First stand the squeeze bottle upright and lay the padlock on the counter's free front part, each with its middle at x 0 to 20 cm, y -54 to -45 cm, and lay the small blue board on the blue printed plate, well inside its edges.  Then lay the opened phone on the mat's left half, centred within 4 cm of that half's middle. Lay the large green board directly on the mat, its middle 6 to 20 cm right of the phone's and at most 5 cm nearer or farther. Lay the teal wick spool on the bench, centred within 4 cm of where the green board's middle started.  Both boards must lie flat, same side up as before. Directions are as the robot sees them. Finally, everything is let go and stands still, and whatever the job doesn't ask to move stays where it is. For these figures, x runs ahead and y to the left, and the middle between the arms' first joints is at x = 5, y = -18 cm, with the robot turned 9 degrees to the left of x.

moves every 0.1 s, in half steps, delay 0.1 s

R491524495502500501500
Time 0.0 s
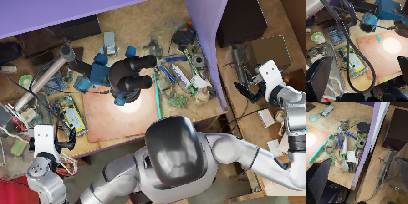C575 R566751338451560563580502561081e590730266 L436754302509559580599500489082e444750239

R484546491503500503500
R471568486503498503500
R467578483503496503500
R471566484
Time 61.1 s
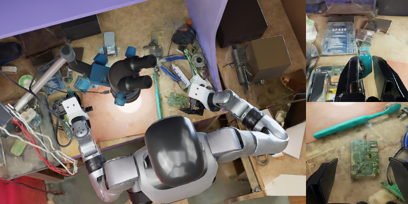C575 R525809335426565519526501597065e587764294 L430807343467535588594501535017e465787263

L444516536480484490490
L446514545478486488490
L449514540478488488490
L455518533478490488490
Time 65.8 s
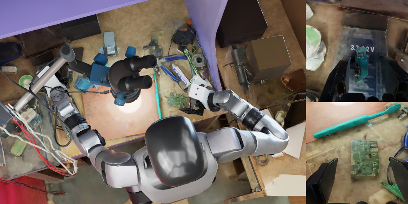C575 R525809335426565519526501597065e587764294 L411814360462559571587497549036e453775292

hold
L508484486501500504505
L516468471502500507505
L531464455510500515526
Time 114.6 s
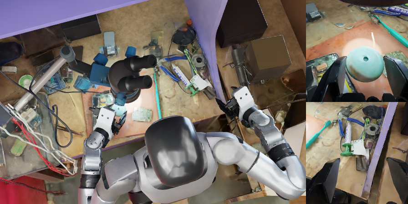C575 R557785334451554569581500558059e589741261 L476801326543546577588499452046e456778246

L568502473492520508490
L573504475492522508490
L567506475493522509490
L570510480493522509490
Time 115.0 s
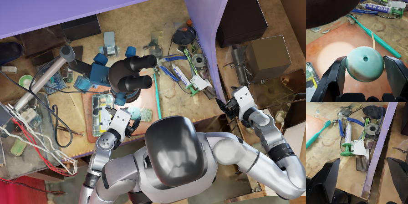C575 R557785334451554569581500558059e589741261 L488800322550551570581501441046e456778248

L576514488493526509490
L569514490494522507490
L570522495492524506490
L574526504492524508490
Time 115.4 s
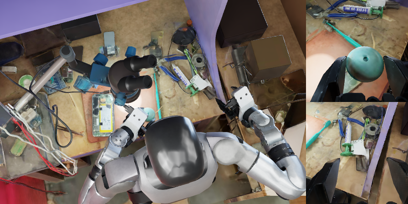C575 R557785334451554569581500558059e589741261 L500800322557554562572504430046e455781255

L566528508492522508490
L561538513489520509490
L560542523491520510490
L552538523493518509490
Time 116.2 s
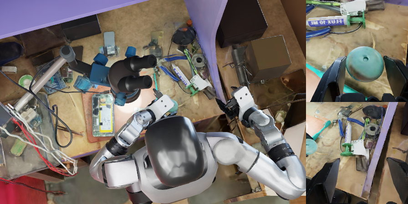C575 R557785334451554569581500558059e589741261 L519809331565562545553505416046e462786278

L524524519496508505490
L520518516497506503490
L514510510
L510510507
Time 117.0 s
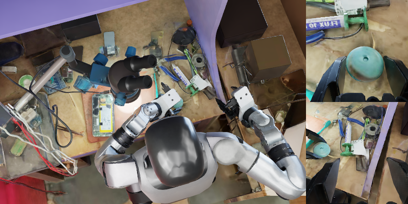C575 R557785334451554569581500558059e589741261 L523815335565565539549504413046e466785285

L506508502
L506506502
L506504500
L504504499
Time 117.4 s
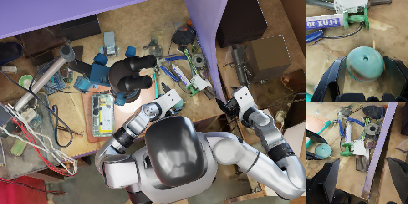C575 R557785334451554569581500558059e589741261 L524816336565565540548505413046e466785285

L506502500
L506502500502502501518
L504502499502500501518
L506498500502500499515
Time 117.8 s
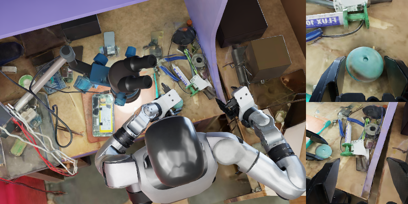C575 R557785334451554569581500558059e589741261 L524817335565565539548505413054e466785284

L506498500
L506496502
L506496502
L506498502
L506498502
L506498502
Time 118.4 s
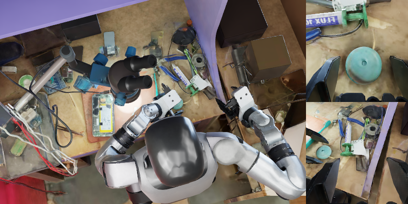C575 R557785334451554569581500558059e589741261 L524817335565565539548504413062e466786284

L504498501
L504498501
hold
hold
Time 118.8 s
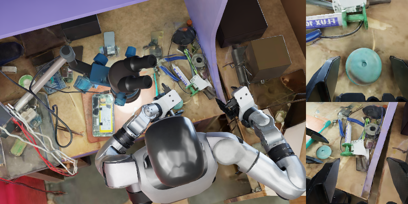C575 R557785334451554569581500558059e589741261 L524816335565565540548505413062e466786284

L504474495
L503450488
L502432486
L502426486
L501452488
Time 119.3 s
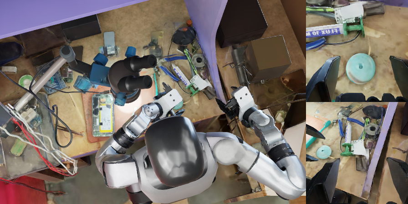C575 R557785334451554569581500558059e589741261 L524808334565564540548506413062e467785285

L500480494
hold
hold
hold
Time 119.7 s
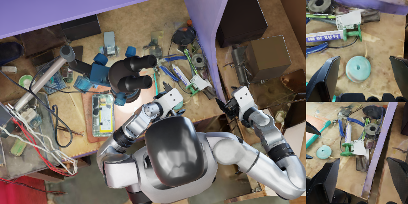C575 R557785334451554569581500558059e589741261 L524804333565565540548506413062e467785287

hold
hold
hold
hold
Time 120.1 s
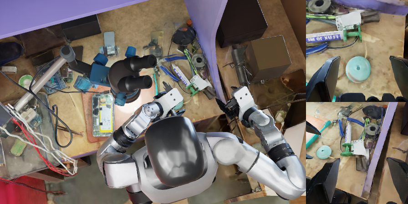C575 R557785334451554569582500558059e589741261 L525804333565564540548506413062e467785287

hold
hold
hold
hold
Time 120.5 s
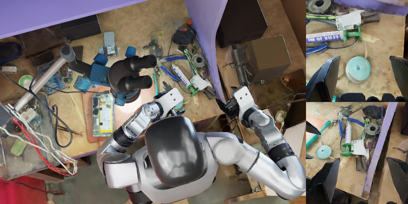C575 R557785334451554569582500558059e589741261 L525804333565564540548506413062e467785287

hold
hold
hold
hold
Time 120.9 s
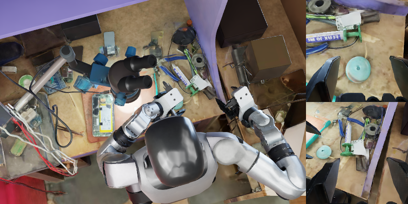C575 R557785334451554569582500558059e589741261 L525804333565564540548506413062e467785287

done
